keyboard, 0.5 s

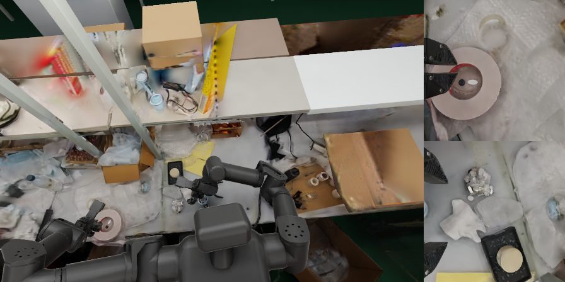R -130 1167 234, -37 93 7, 23 2 97, 81. L -599 1150 73, -20 96 19, 89 26 -38, 13. Camera 1289, -2 91 42, 100 2 0

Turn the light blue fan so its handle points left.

R> d15 f6 s12 e1 l2
